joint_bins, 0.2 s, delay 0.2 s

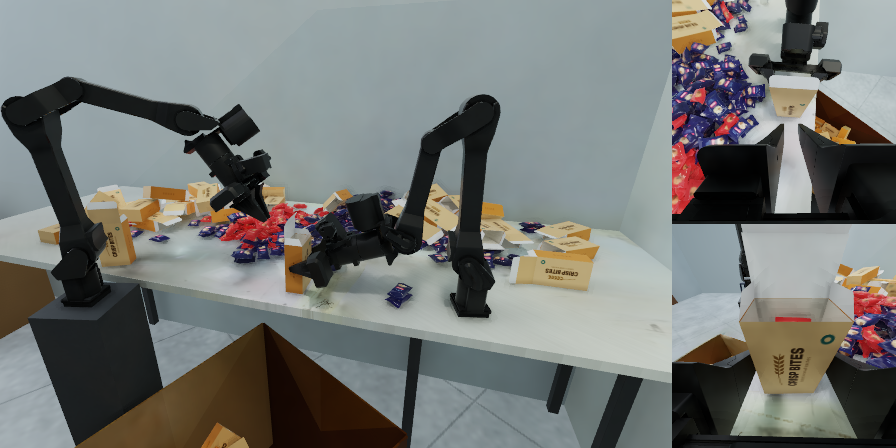R joints 79 93 13 61 1 1, 70 -48 64, 19 92 -34, 98 -20 -1, 66. L joints -70 85 68 -40 15 21, 85 30 164, -6 -58 -81, -100 10 1, 16. Camera -599 -159 405, 94 4 -35, 5 -100 0

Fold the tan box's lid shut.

128 125 129 124 128 128 188 128 128 128 128 128 128 49
